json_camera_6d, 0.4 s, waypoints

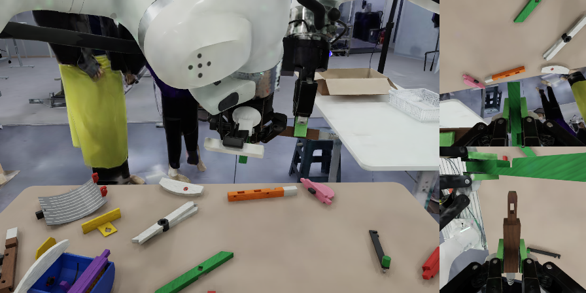R 153 -31 624, -10 99 9, 13 -8 99, 21. L 47 -1 608, 2 59 80, -99 -12 12, 14. Camera 567, -2 -90 -44
{"right": {"position": [0.153, -0.031, 0.624], "rotation": [-0.986, -0.113, 0.119, 0.128, -0.081, 0.988], "gripper": 0.021}, "left": {"position": [0.047, -0.001, 0.608], "rotation": [-0.162, 0.797, -0.582, -0.986, -0.116, 0.116], "gripper": 0.014}}

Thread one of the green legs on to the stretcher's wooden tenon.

{"right": {"position": [0.149, -0.030, 0.625], "rotation": [-0.986, -0.111, 0.122, 0.131, -0.076, 0.988], "gripper": 0.000}, "left": {"position": [0.049, -0.001, 0.608], "rotation": [-0.173, 0.801, -0.573, -0.984, -0.119, 0.131], "gripper": 0.000}}
